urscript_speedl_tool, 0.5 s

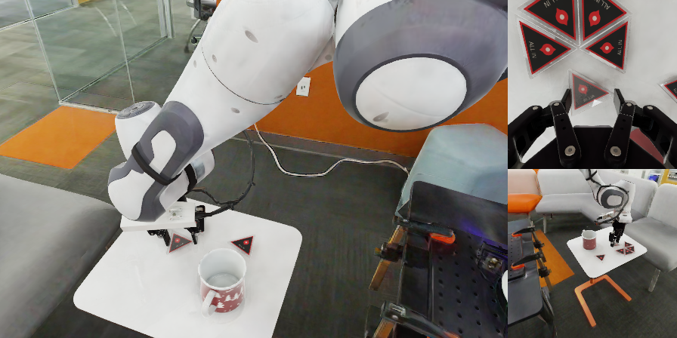R -137 614 508, 14 99 0, 99 -14 1, 61. Camera 632, 3 61 79, 100 -5 0

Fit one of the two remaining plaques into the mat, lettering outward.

speedl(in_tool([0.024, 0.013, 0.004, 0.00, 0.00, 0.00]), a=5)
rq_move(194)
